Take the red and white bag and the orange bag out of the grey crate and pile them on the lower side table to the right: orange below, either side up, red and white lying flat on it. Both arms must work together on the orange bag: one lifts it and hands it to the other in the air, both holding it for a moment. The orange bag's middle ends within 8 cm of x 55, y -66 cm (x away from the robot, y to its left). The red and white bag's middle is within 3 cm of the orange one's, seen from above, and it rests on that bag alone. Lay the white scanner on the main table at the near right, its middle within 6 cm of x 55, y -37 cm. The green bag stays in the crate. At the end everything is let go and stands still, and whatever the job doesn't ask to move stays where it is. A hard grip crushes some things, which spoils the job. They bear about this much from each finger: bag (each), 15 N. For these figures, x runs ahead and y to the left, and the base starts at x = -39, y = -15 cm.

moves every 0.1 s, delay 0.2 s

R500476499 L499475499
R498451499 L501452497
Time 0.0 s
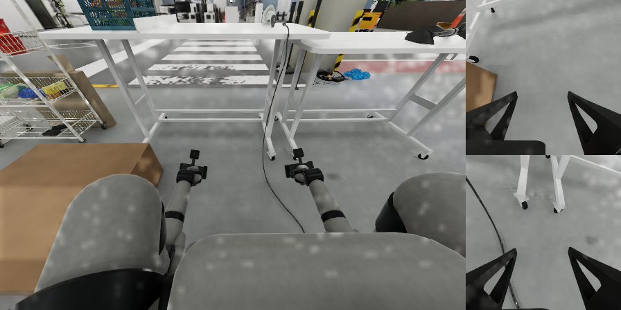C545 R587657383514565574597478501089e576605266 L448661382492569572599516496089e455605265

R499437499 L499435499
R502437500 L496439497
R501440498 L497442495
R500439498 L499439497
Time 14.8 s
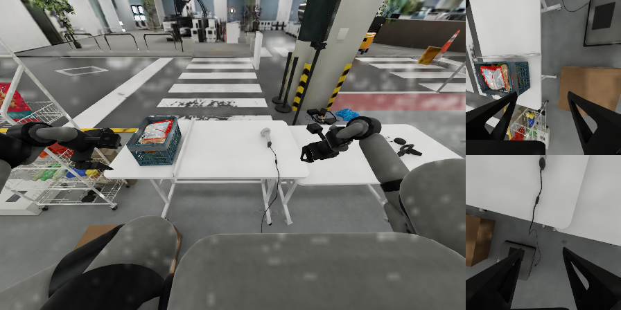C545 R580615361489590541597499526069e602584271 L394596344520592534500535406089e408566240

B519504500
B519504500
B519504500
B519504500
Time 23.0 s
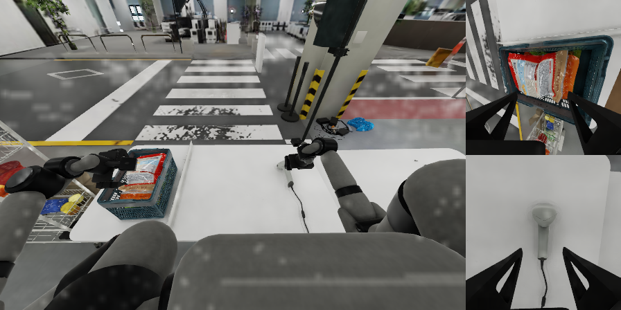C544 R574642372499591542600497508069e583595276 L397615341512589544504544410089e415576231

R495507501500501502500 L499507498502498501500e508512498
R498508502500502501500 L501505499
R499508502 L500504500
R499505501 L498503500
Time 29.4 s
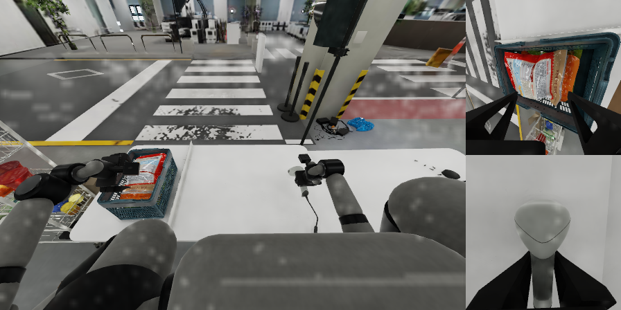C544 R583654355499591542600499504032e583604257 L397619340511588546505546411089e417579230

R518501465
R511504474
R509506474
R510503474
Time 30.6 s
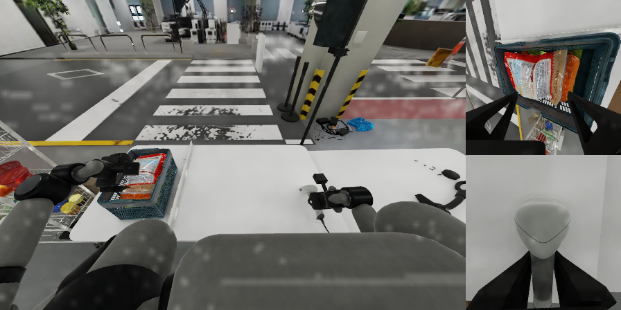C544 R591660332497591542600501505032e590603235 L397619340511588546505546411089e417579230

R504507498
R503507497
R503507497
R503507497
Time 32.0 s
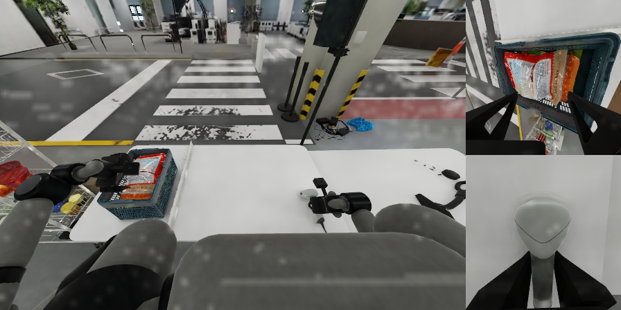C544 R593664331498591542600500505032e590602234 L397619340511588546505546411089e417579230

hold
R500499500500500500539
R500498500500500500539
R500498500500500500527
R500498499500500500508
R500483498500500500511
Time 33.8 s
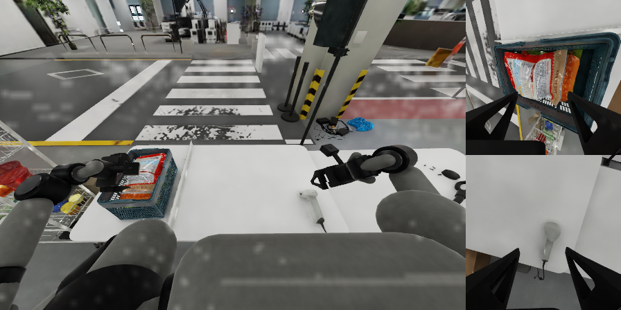C544 R585615337487590541595500531079e608587247 L397619340511588546505546411089e417579230

hold
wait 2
L500514502
L500528504
L499535504
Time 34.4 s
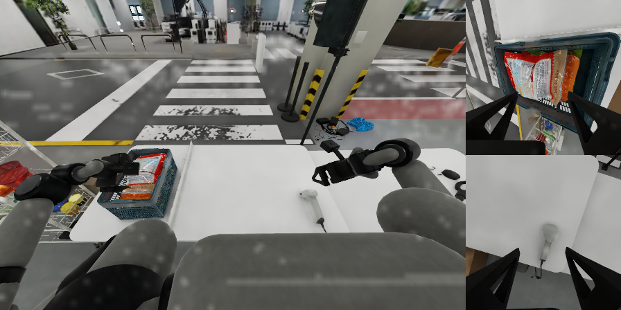C544 R585616337487591540595500531079e609585248 L398620341511588547505547412089e417579230

L497529506
L498520506
L499515504
L499515502
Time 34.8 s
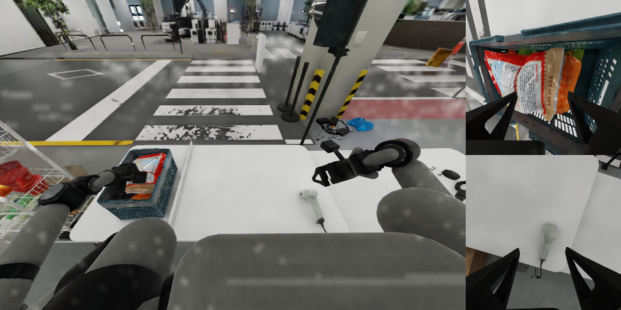C544 R585616337487591540595499531079e609585248 L397635343511588547506546412089e416579232

L499516500
L499510503503500500500e503505502
L499505506506500501500e504506501
L499501507508500500500
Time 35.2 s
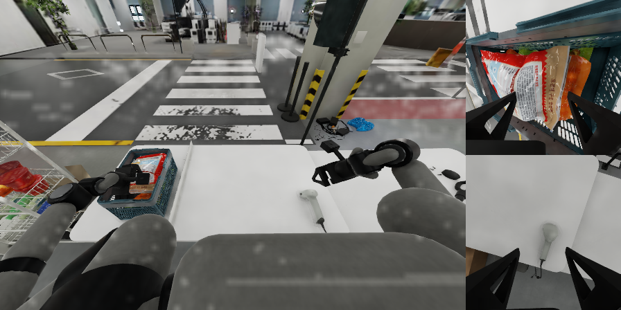C544 R585616337487591540595499531079e609585248 L397637345510586550504550413089e416580234

L499500508509500500500
L499498508509500500500
L501497507509500500500
L500496504506500500500
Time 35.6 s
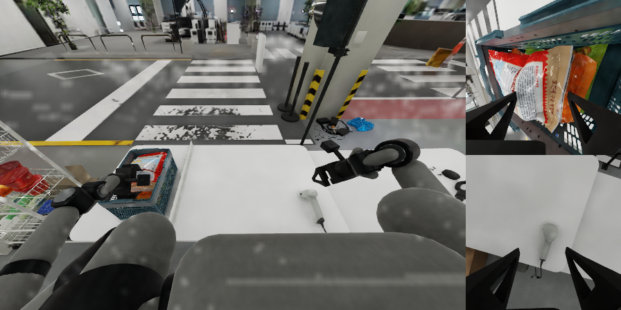C544 R585616337487591540595499531079e609585248 L397637348510579561504561421089e417582234

L500496501
L500488501504500500500
L501481501507500500500
L501476503508501500500
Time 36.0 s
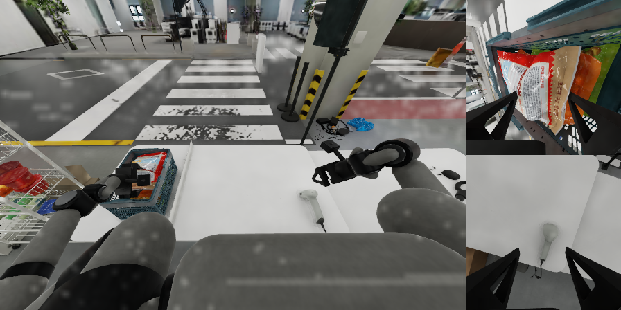C544 R585616337487591540595499531079e609585248 L397635349509575565504565424089e418583232

L502475504506501500500
L501472507507500500500
L501470509508500500500
L501472509509501500500
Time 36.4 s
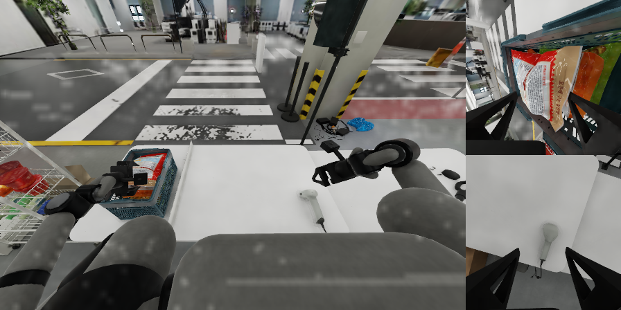C544 R585616337487591540595499531079e609585248 L396628350508570571503571429089e419584230

L501471510510501500500
L501476512509500500500
L500479514508500500500
L499491517505501500500
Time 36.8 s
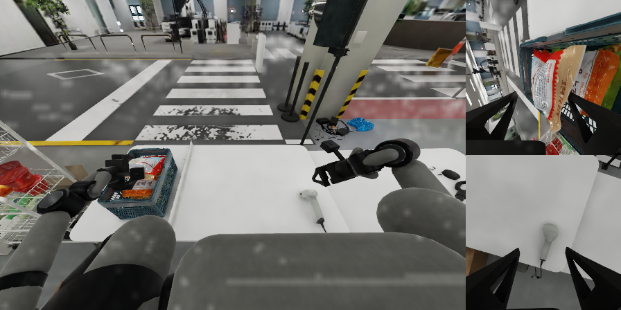C544 R585616337487591540595499531079e609585248 L396619353508562578503578437089e420584231

L498502519
L497509518
L497502518
L497497515
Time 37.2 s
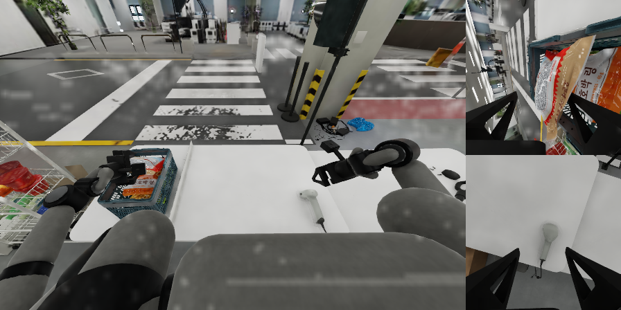C544 R585616337487591540595499531079e609585248 L396621359509559580504580440089e419584235

L497499510501500501492
L497503506501500501492
L497502504501500501495
L498500501501500501486
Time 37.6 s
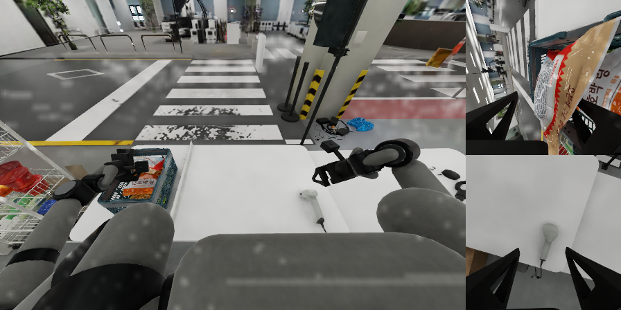C544 R585616337487591540595499531079e609585248 L396622363509558581504581441081e417583239

L499500499501500501486
L499501498500500500492
L499502497500500500486
L500503496500500500486
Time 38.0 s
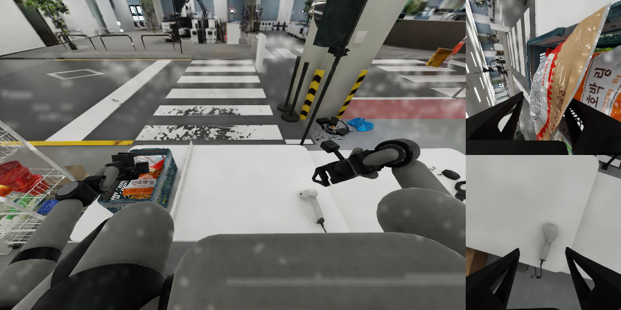C544 R585616337487591540595499531079e609585248 L395624362509558581503581441063e417583239

L500503496500500500492
hold
hold
L500497501
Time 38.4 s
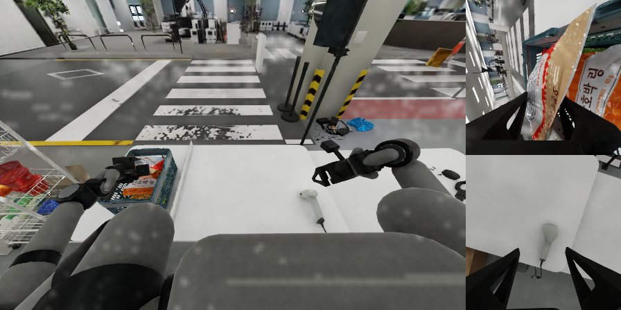C544 R585616337487591540595499531079e609585248 L395626361509559580504580441051e418583239

L500497501
L500498501
L500498501
L500498500
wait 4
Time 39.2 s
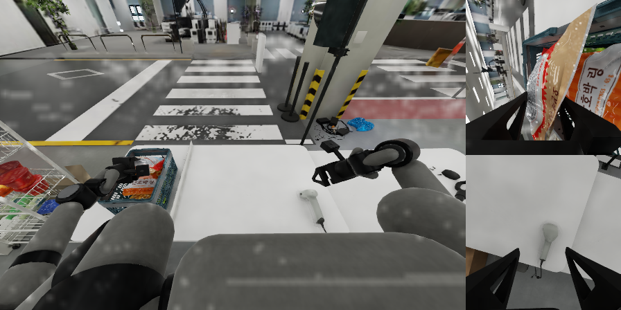C544 R585616337487591540595499531079e609585248 L395625361509559581503581441051e418583239

L500499500500500500495
L500500499500500500495
L500501499500500500494
L500501499500500500494
L500501499500500500494
L500502498500500500494
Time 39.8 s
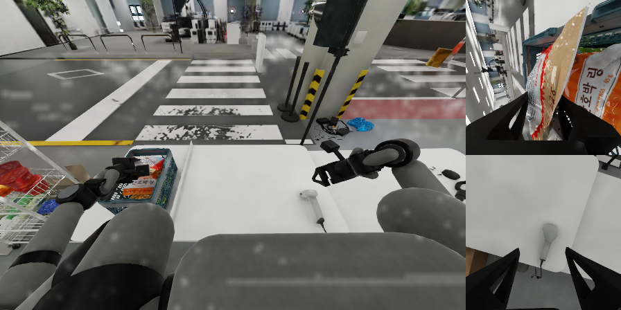C544 R585616337487591540595499531079e609585248 L395625361509558581503581441045e418583238

L500503498500500500494
L500503498500500500494
L500502498499500500494
L500502498499500500494
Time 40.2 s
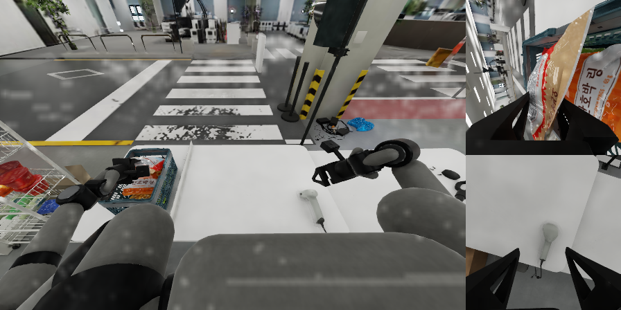C544 R585616337487591540595499531079e609585248 L395626361509558581503581442041e418583238

L499502499499500500495
L500502499499500500495
L500502499499500500507
hold
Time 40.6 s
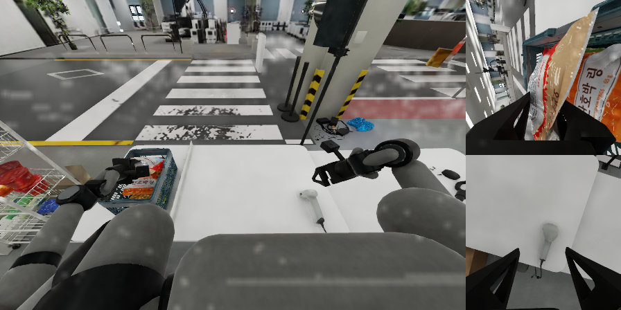C544 R585616337487591540595499531079e609585248 L395626361509558581503581442039e418583238

L499494498
L499488496
L500476494
L502465495501500499500
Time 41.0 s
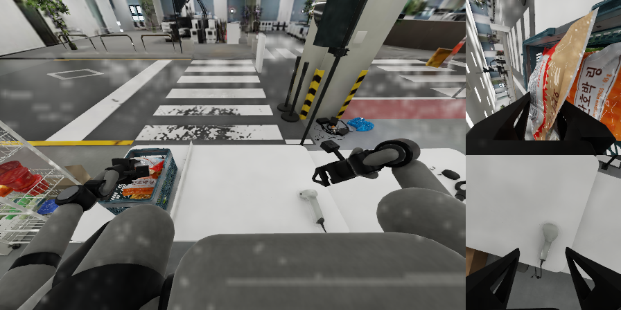C544 R585616337487591540595499531079e609585248 L395624360508558581503581441039e418583237

L502460495
L502459495502500500500
L512465493503499500500
L520471491504498500500
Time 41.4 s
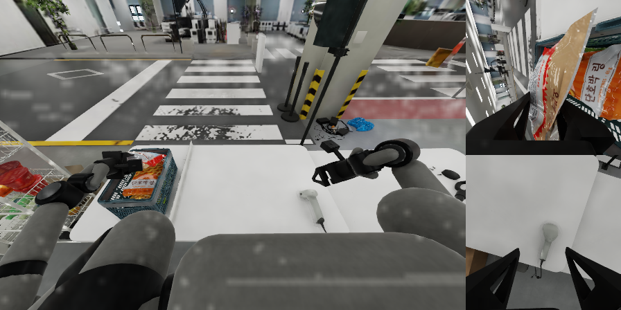C544 R585616337487591540595499531079e609585248 L395607357507557582502582443039e420584231

L531482489505498500500
L532487489506496501500
L528492490505497501500
L526491491506496502500
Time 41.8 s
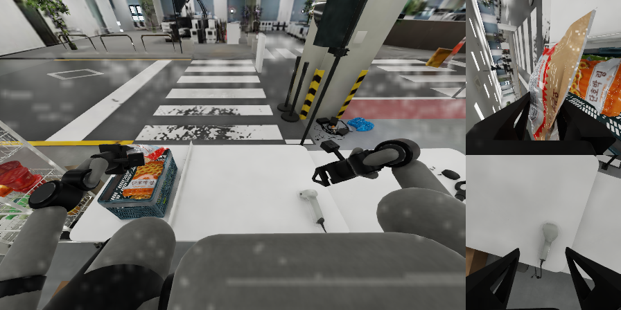C544 R585616337487591540595499531079e609585248 L406601354504552585502585448039e424587226

L527489493508495503500e524517486
L528490495507497502500e523517490
L528497495504504499500
L530498495503511499500
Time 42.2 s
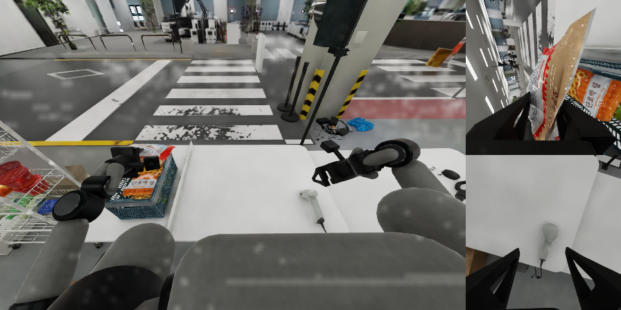C544 R585616337487591540595499531079e609585248 L417599351499546589501589454039e430592219

L525496497503510500500
L527498498502511499500e505504500
L533501498502515499500e504504503
L525501499502512499500
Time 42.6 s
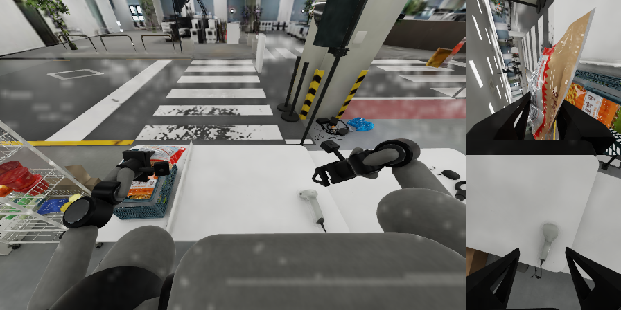C544 R585616337487591540595499531079e609585248 L430600349514544589493590457039e433594218

L522504499501511499500
L531504500502515499500
L527502500502512499500e500502507
L526501501502512499500e500504509
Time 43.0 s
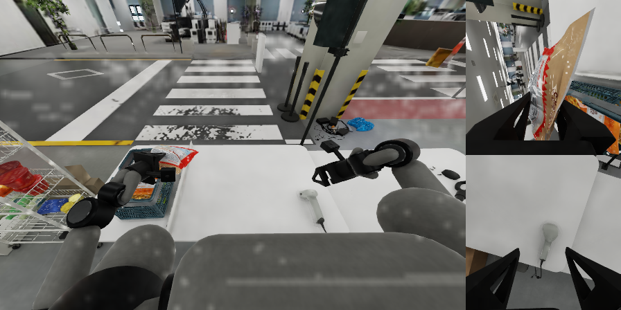C544 R585616337487591540595499531079e609585248 L439602348529543586487590459039e433594219

L529503500502514499500
L524503500501512500500
L524501501502512500500
L531503500502515500500e492498515
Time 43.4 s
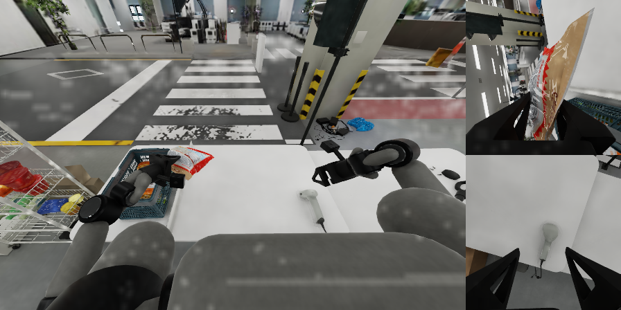C544 R585616337487591540595499531079e609585248 L451605347546541579481591464039e431594222

L526503499501512500500e496500513
L523501501502511500500
L528504501503514500500
L525504500502513500500
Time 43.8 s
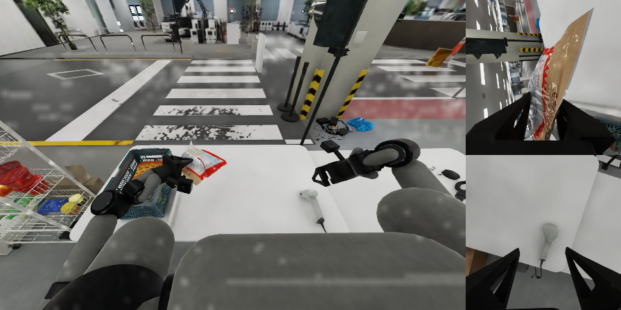C544 R585616337487591540595499531079e609585248 L460607347557540572476592468039e429594227

L522504501502512500500
L527507502502515500500
L524506500501512499500
L518505504502510500500
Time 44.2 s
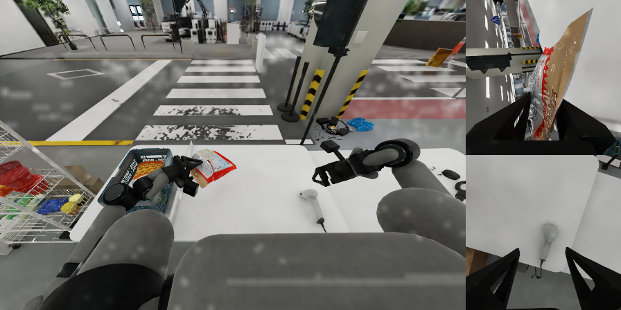C544 R585616337487591540595499531079e609585248 L475612346572539557471592475039e426592235

L524511504502513500500
L523509501501511500500
L518507505502508500500
L522512506502510500500
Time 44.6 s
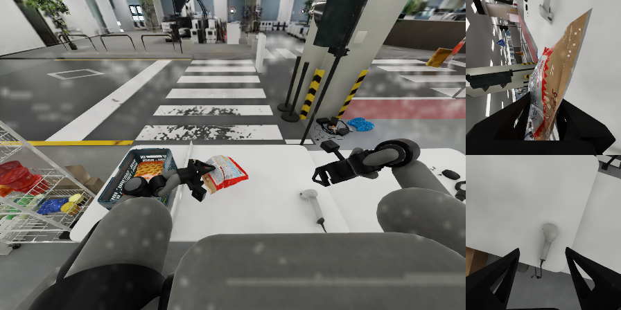C544 R585616337487591540595499531079e609585248 L483619345579540546466592479039e425592243

L522513503501509499500
L519512506501507499500
L520515508502509500500
L521515506501509499500
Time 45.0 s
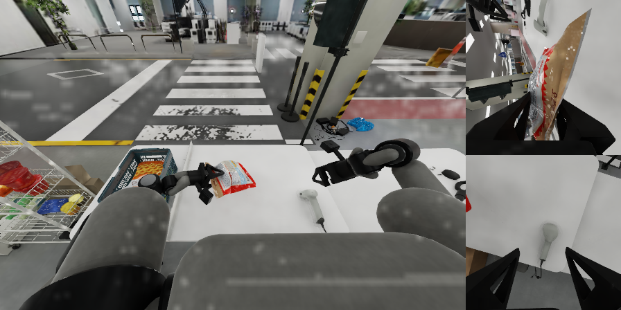C544 R585616337487591540595499531079e609585248 L489625346584540537463591484039e429594251

L521514506501508499500
L522518507501509499500
L521517506501509499500
L521514506501509499500
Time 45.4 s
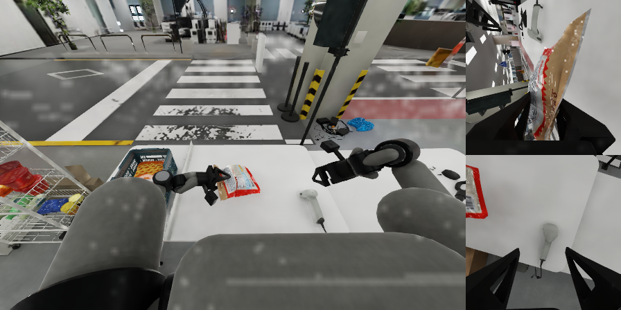C544 R585616337487591540595499531079e609585248 L497636347587542525459591489039e435596260

L518513507501508499500
L517512506501507499500
L512509504501504498500
L507507504
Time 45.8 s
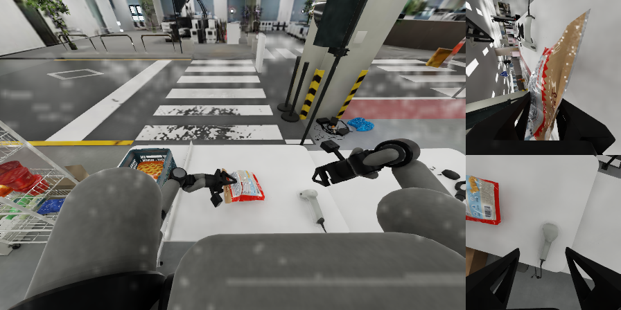C544 R585616337487591540595499531079e609585248 L504645348589542515458591493039e442597269

L504507504
L503503503
L503501503
L502501503
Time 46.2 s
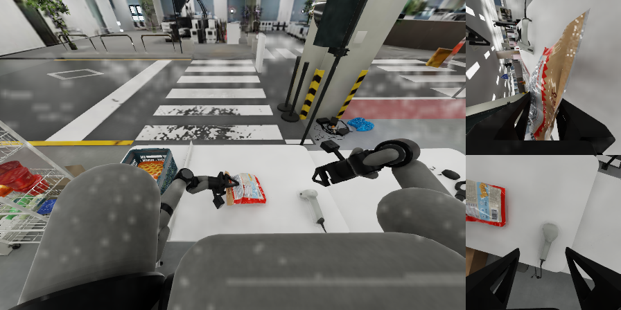C544 R585616337487591540595499531079e609585248 L505649348590542514459591493039e445597273

L503503502
L503504502
L503503503
L502501503
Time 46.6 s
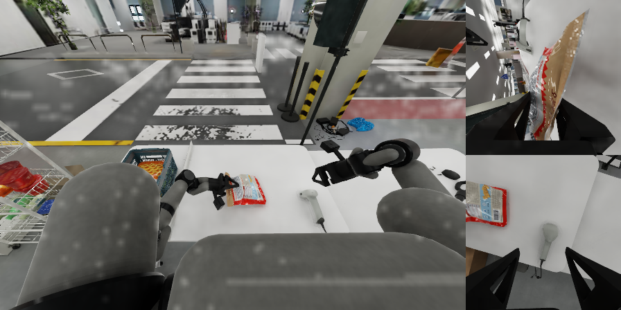C544 R585616337487591540595499531079e609585248 L506652348590541514459591493038e445596274

L501499502
Le500497502
L501499501e500496502
L500498502
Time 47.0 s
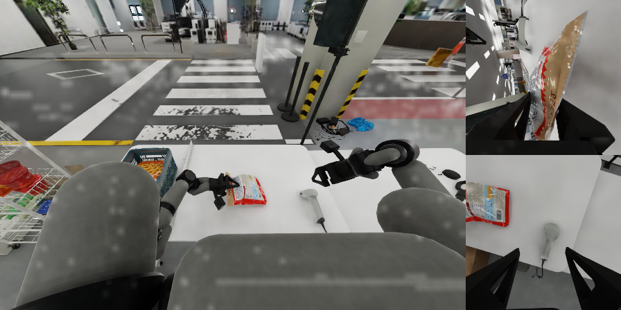C544 R584616336486591540595501532079e610585248 L506652348590541514459591494038e446596273

L499498503
L499499502
hold
hold
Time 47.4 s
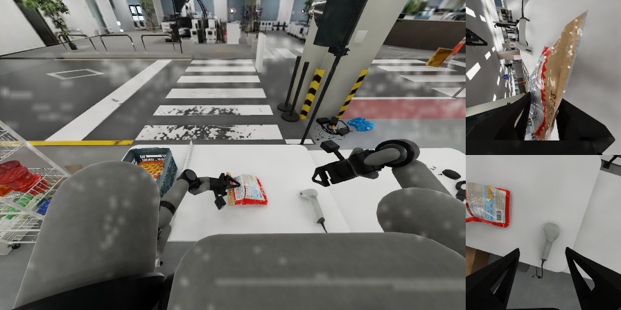C544 R585616336486591540595501531079e610585248 L506651348590541514459591494038e445595274

hold
hold
L502498500500500501490
L504495500
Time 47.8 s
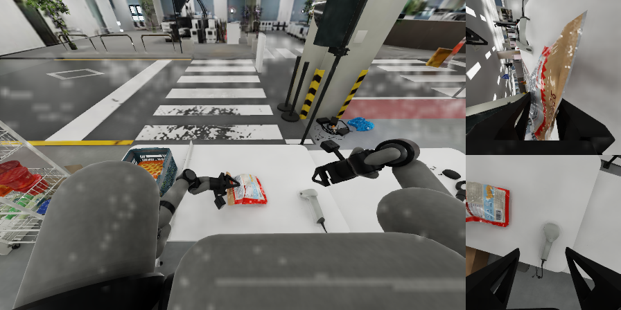C544 R585615336486591540595501531079e610585248 L506650348590540515460591494038e445595274

L505495499500501503523
L503495500499500503524
L498501498499500505540
L495506497499500506532
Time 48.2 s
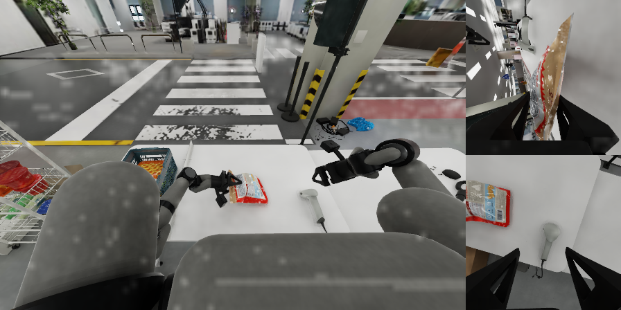C544 R585615336486591540595500531079e610585248 L508647349590542515459591494057e445595273

L488514496498501509520
L483519496498501511506
L479521495498500512500
L476521496498500512500
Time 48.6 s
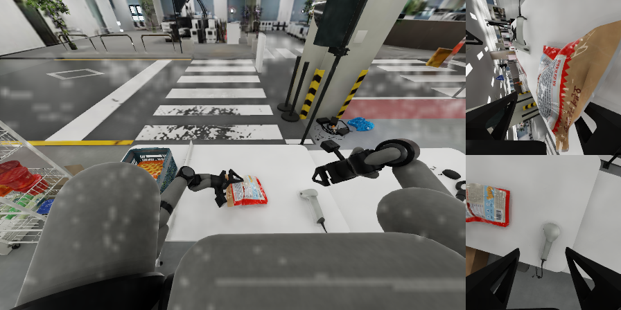C544 R585615336487591540595500531079e610585248 L505650348586550514451587493088e443595272

L473518495499500510500
L473515495499501507500
L469511495499500506500
L469507495499500505500
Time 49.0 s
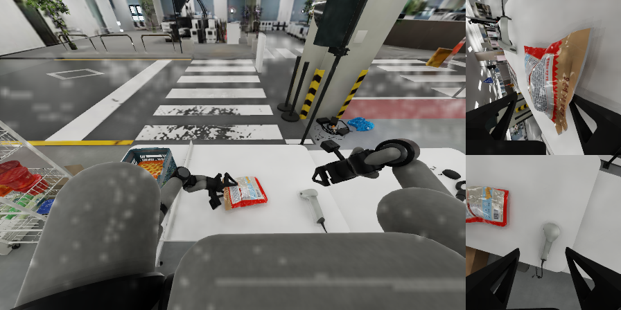C544 R585615336487591540595500531079e610585248 L495657346579561513440580491088e439593271

L476491497499496507500
L484477498498492508500
L492462499498488509500e470490470
L495459496496486511500e463480471
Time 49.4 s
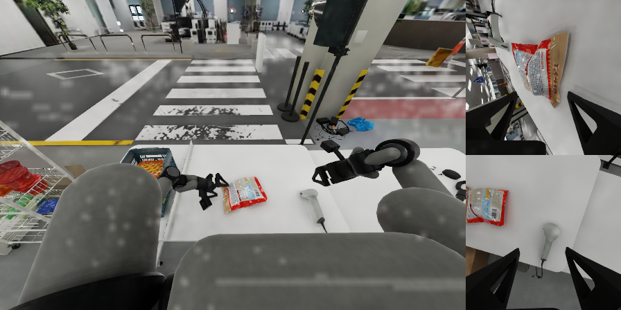C544 R585615336487591540595500531079e610585248 L487650347574565518436576486088e433591266

L486463493495485510500
L479470493495484507500
L467482491493482506500
L466487488492483504500
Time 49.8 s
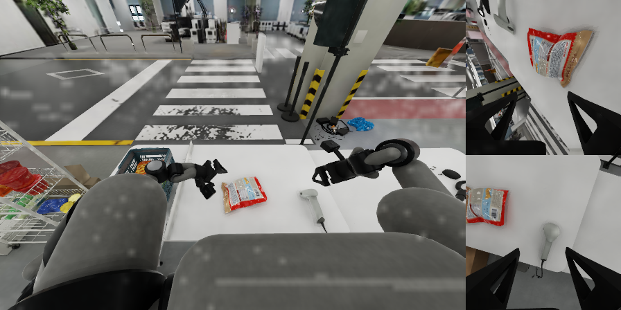C544 R585615336487591540595500531079e610585248 L481630349560573533436569465088e420583254

L464491488493483503500
L467494487493484503500
L479500486494490502500
L480500487494490501500e497496480
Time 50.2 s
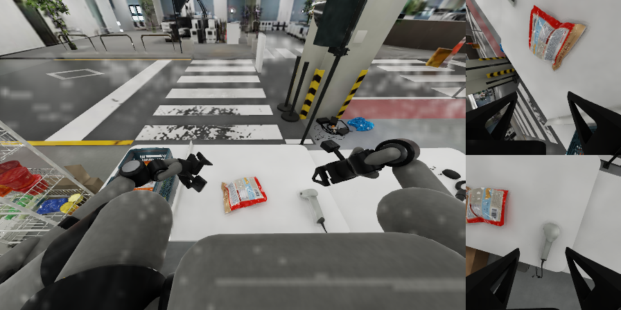C544 R585615336487591540595500531079e610585248 L466622347550576542446565446088e414577244

L474495488494487501500e502503475
L478496491495489502500
L480497490494489501500
L475494489493486500500
